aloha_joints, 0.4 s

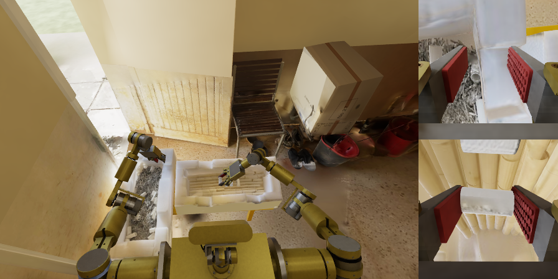R joints -43 89 -143 63 64 -68 -49, 551 -48 93, 0 61 -80, -100 1 0, 45. L joints -146 -86 120 -64 -31 96 -21, 664 331 191, 23 -16 -96, -14 -98 13, 40. Camera -112 16 1328, 63 0 -77, -4 -100 -3
[-2.549, -1.504, 2.097, -1.117, -0.545, 1.684, -0.359, 0.49, -0.758, 1.554, -2.500, 1.097, 1.111, -1.185, -0.859, 0.54]

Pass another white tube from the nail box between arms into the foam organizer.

[-2.535, -1.495, 2.027, -1.015, -0.398, 1.696, -0.171, 0.49, -0.758, 1.554, -2.500, 1.097, 1.111, -1.185, -0.859, 0.40]
